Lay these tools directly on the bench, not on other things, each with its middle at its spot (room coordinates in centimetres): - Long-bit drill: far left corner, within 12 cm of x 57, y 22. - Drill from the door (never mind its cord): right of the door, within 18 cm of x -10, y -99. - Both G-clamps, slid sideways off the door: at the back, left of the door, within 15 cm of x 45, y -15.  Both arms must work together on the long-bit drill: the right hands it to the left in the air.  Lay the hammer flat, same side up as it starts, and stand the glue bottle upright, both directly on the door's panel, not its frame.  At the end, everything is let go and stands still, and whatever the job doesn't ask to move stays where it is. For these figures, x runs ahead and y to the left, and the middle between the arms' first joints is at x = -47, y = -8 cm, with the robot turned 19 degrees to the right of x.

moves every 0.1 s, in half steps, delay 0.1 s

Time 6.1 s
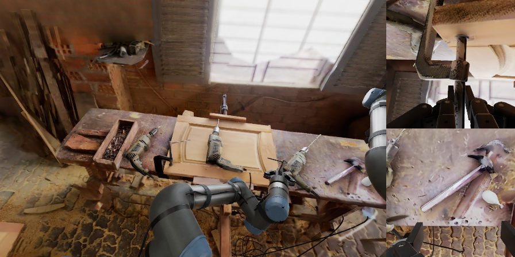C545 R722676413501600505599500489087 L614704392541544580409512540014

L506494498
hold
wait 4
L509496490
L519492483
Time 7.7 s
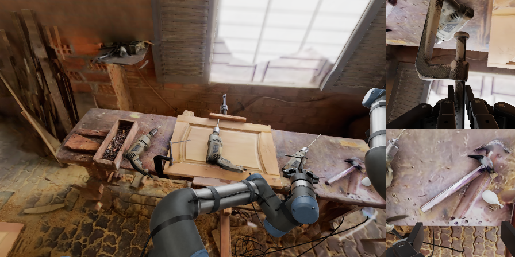C545 R722676413501600505599500489087 L626685383540544580409519535014

L414442563475464458490
L401462574472458455490
L384478586471454451490
L382480587469452447490
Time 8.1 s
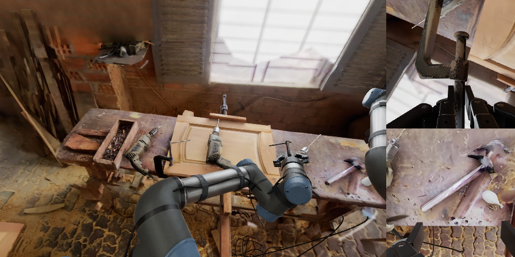C545 R722676413501600505599500489087 L611672395533547582413549508014

L378484588469452447490
L380484588467452448490
L380484588468452450490
L380484588469452447490
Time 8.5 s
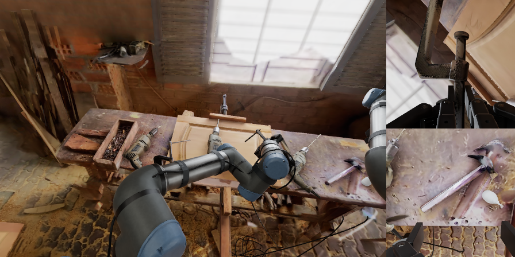C545 R722676413501600505599500489087 L592671409526553581432570476014

L380484588469452447490
L381486585469452447490
L381488585472450450490
L381492583476448453490
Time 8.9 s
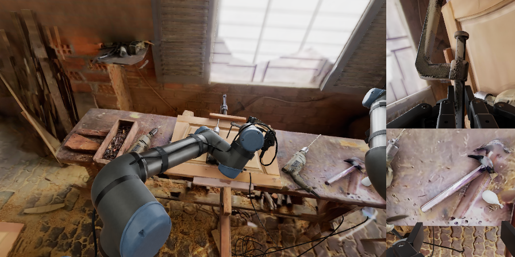C545 R722676413501600505599500489087 L568668427520562576474578443014

L377502580484444459490
L375510579490440463490
L372520576496436470490
L372522576499432473490
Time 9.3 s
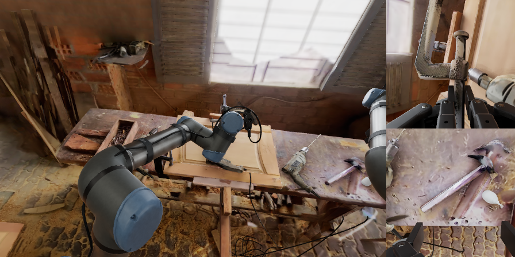C545 R722676413501600505599500489087 L547669441509566575516573434014

L370528572500432475490
L373534573500430475490
L371532574500430475490
L373532573500430477490
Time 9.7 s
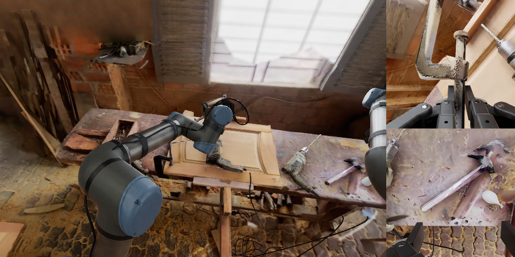C545 R722676413501600505599500489087 L526674453490566574550568446014

L372530571500432477490
L373530573500432477490
L373532573500430477490
L373532573500430477490
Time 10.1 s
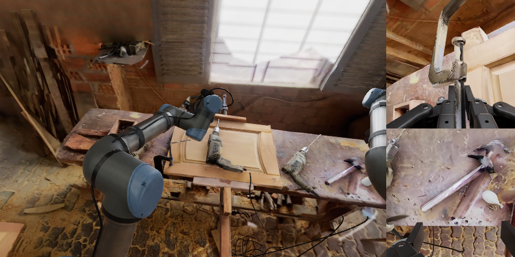C545 R722676413501600505599500489087 L501680468467570564579557479013

L372534571500430477490
L372534571500430475490
L374534571500430475490
L376534570502432476490
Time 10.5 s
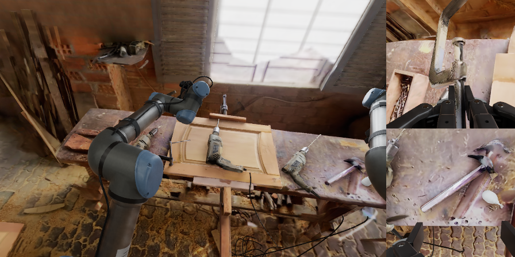C545 R722676413501600505599500489087 L478686481453576546588544517012

L380542569501438478490
L381548566500442481490
L388564562498452488490
L393576558497460492490
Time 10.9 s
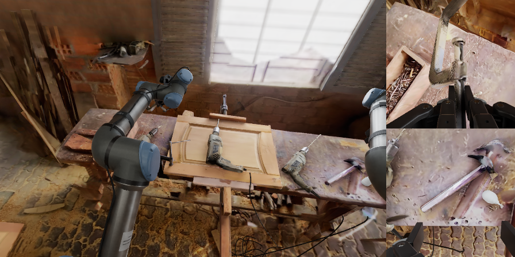C545 R722676413501600505599500489087 L456693493450582527580533550012

L404592552497472497490
L409594550497478499490
L431596539496484501490
L443592530498488501490
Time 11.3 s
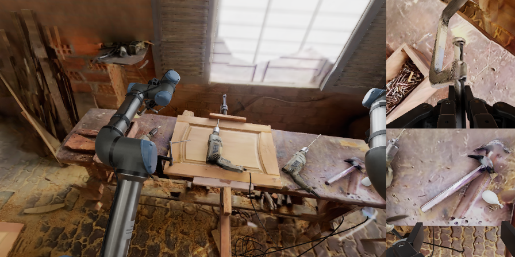C545 R722676413501600505599500489087 L439708503447583517570532563012

L465590516498492501490
L478586510
L493582504
L496576501
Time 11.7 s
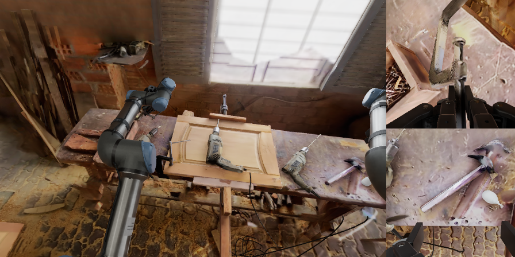C545 R722676413501600505599500489087 L433724506446583514567532567012

L498566501
L499560498
L499552498
L499546498
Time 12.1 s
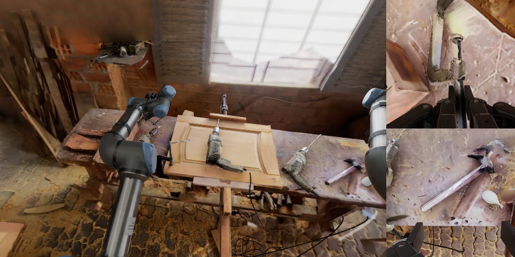C545 R722676413501600505599500489087 L433735506446583514567532567013

L499538498
L499538496
L499526496
L499518496
